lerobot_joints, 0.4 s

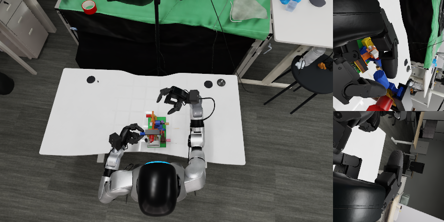R joints -53 -17 -4 28 21 14 62, 304 -23 340, -71 70 -6, 62 66 42, 60, tips 1 49 136, -2 120 131, -42 45 65. L joints 18 30 -4 -26 -34 16 -10, 221 86 192, -2 -100 0, -100 2 2, 15, tips 16 -74 124, 14 -95 129, -36 -43 61. Camera -3 -33 1091, 36 0 -93, -2 -100 0
{"right_j1.pos": -53.1, "right_j2.pos": -17.1, "right_j3.pos": -4.3, "right_j4.pos": 27.9, "right_j5.pos": 20.6, "right_j6.pos": 13.6, "right_j7.pos": 62.2, "right_grip.pos": 60, "right_thumb_x.pos": 0.6, "right_thumb_y.pos": 49.1, "right_thumb_z.pos": 135.5, "right_index_x.pos": -2.0, "right_index_y.pos": 119.9, "right_index_z.pos": 130.6, "right_middle_x.pos": -42.4, "right_middle_y.pos": 45.3, "right_middle_z.pos": 64.6, "left_j1.pos": 17.5, "left_j2.pos": 30.1, "left_j3.pos": -3.9, "left_j4.pos": -25.7, "left_j5.pos": -33.5, "left_j6.pos": 15.8, "left_j7.pos": -10.2, "left_grip.pos": 15, "left_thumb_x.pos": 15.7, "left_thumb_y.pos": -73.9, "left_thumb_z.pos": 124.4, "left_index_x.pos": 13.9, "left_index_y.pos": -94.9, "left_index_z.pos": 129.4, "left_middle_x.pos": -36.3, "left_middle_y.pos": -42.7, "left_middle_z.pos": 60.6}

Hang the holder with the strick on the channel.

{"right_j1.pos": -53.1, "right_j2.pos": -17.1, "right_j3.pos": -4.3, "right_j4.pos": 27.9, "right_j5.pos": 20.6, "right_j6.pos": 13.6, "right_j7.pos": 62.2, "right_grip.pos": 66, "right_thumb_x.pos": 0.7, "right_thumb_y.pos": 49.7, "right_thumb_z.pos": 135.5, "right_index_x.pos": -1.9, "right_index_y.pos": 119.6, "right_index_z.pos": 130.6, "right_middle_x.pos": -42.4, "right_middle_y.pos": 45.3, "right_middle_z.pos": 64.5, "left_j1.pos": 17.3, "left_j2.pos": 30.1, "left_j3.pos": -4.2, "left_j4.pos": -25.9, "left_j5.pos": -33.6, "left_j6.pos": 16.3, "left_j7.pos": -9.8, "left_grip.pos": 45, "left_thumb_x.pos": 15.5, "left_thumb_y.pos": -72.9, "left_thumb_z.pos": 124.7, "left_index_x.pos": 13.8, "left_index_y.pos": -95.2, "left_index_z.pos": 129.5, "left_middle_x.pos": -36.3, "left_middle_y.pos": -42.7, "left_middle_z.pos": 60.5}
